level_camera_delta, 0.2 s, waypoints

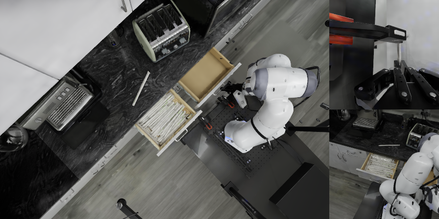R 405 1363 271, -64 76 14, -57 -59 57, 9. Camera 1239, 0 100 9, 100 0 0

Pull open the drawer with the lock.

R501499499500500500518
